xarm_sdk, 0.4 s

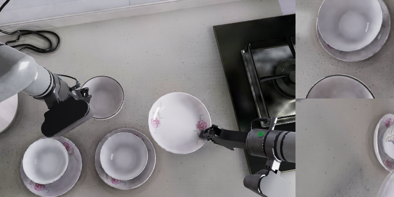R 280 -134 85, 36 56 -75, 40 64 66, 2. L 400 145 90, 5 -23 -97, -26 94 -24, 3. Camera 119 31 938, 31 -5 -95, -16 -99 0
right.set_servo_cartesian([280.3, -133.5, 84.5, 138.6, 0.3, 147.7])
right.set_gripper_position(32)
left.set_servo_cartesian([399.7, 144.7, 89.7, -166.4, -0.5, -164.9])
left.set_gripper_position(45)

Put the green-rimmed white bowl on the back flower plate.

right.set_servo_cartesian([252.5, -169.4, 48.2, 139.1, 0.1, 149.7])
right.set_gripper_position(0)
left.set_servo_cartesian([399.7, 144.2, 92.2, -166.3, -0.4, -165.0])
left.set_gripper_position(0)
